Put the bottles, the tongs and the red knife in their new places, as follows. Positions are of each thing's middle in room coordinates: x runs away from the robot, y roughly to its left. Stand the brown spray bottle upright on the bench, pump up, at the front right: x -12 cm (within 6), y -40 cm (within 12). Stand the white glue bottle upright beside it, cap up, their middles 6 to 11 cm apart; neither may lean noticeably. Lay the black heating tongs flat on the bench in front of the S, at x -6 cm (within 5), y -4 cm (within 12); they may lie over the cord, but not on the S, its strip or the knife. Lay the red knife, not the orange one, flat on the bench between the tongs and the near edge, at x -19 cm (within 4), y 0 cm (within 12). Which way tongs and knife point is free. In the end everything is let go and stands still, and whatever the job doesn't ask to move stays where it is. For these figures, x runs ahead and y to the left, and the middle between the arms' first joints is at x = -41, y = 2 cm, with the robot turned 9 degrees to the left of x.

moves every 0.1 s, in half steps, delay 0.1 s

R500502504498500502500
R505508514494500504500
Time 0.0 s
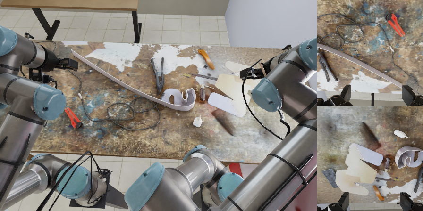C560 R597647368502588547400499506088 L415643377504587549400503504088

R508518528487502511500
R513532547477502517500
R516550569467504524500
R515570593457504527500
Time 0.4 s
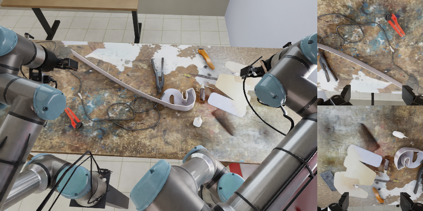C560 R597649371499591542400495507088 L415643377504587549400503504088

R509596616448504527500
R500624634440504528500
R485652649431504524500
R467682656427504518500
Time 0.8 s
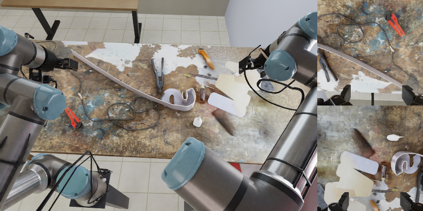C560 R599659384488596524402485510088 L415643377504587549400503504088

R449708659422502511500
R453668621440500506500
R439684614440498500500
R424698605440496496500
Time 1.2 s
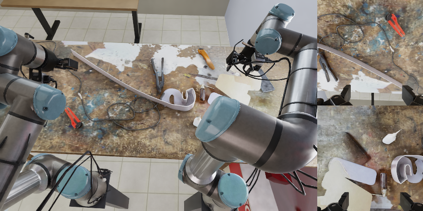C560 R595681401482598495403483516088 L415643377504587549400503504088

R408720602437496490500
R424678577451496491500
R416682565453494487500
R415678551457494484500
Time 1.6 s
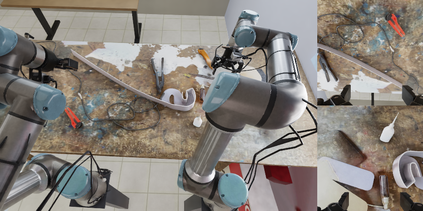C560 R586704413485595471402490518088 L415643377504587549400503504088

R414676543459492484500
R422660533463494484500
R439624522471494488500
R459584512481496491500
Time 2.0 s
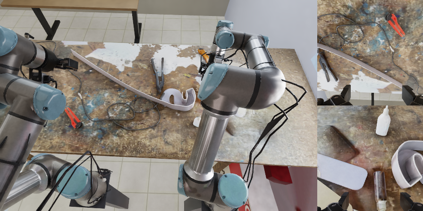C560 R576724419491589455401499517088 L415643377504587549400503504088

R474550508490498495500
R486526503494498498500
R492514502
R496506502
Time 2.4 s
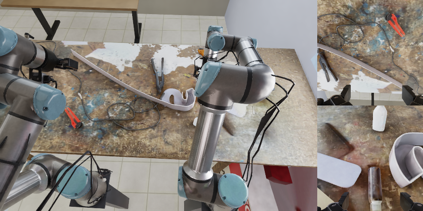C560 R572732420494586450401502516088 L415643377504587549400503504088

hold
hold
hold
hold
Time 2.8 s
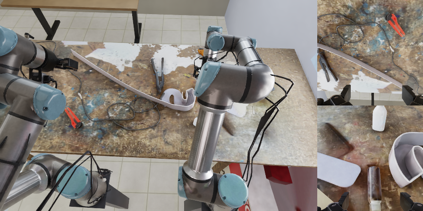C560 R572732420494586450401502515088 L415643377504587549400503504088

hold
R498504500500498500466
R496508498500498500466
R498518492500498500466
R497528488
